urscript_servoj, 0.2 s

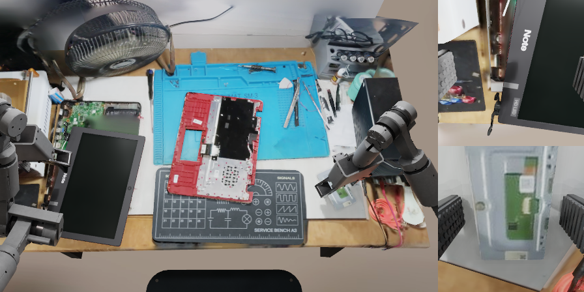R joints -68 79 83 -117 39 125 20, 356 -285 13, 0 0 -100, 40 -92 0, 71. L joints 42 93 -98 -107 -22 149 -28, 379 422 105, -1 -1 -100, -2 -100 1, 81. Camera 15 18 1130, 38 0 -93, 0 -100 0
servoj([-1.1881, 1.3784, 1.4533, -2.0408, 0.6811, 2.1788, 0.3419]) # right
rq_move(30) # right
servoj([0.7373, 1.6225, -1.7185, -1.8691, -0.3919, 2.6074, -0.4959]) # left
rq_move(0) # left

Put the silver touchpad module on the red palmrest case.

servoj([-1.1905, 1.3664, 1.4354, -2.0250, 0.6886, 2.1560, 0.3467]) # right
rq_move(32) # right
